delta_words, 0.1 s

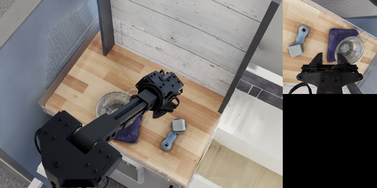R 13 748 318, -28 96 6, -95 -28 9, 32. Camera 819, 0 90 43, 100 0 0

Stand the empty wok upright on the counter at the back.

R left 10 away 5 tipnear 1 cw 1 tipleft 3 close 1
